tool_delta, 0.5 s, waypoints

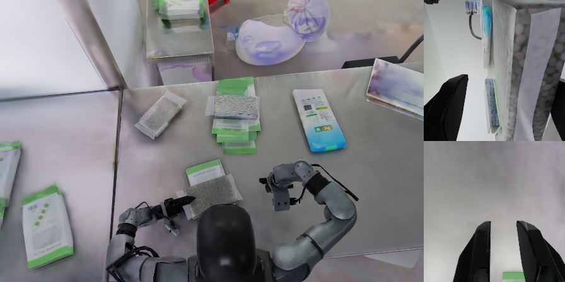R 184 915 283, -3 100 4, -100 -3 -6, 19. L -91 943 247, 93 16 34, -16 99 -5, 58. Camera 1001, -2 89 46, 100 2 0

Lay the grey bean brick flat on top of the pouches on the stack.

R500500500500500500501 L503511496493500499514
